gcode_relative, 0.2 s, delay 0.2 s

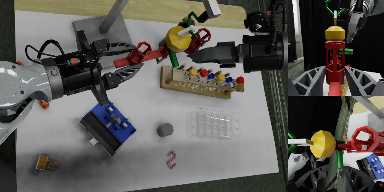R 363 -159 350, 13 80 -59, 15 -60 -78, 24. L 381 -47 300, 26 -96 0, -96 -26 0, 29. Camera 149 203 924, 22 -38 -90, -10 -93 37

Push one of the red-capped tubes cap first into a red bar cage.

T1 G91 G1 X0.1 Y1.1 Z-0.8 A0.0 B0.0 C0.0 S24.3
T2 G91 G1 X0.0 Y0.0 Z0.0 A0.0 B0.0 C0.0 S0.5
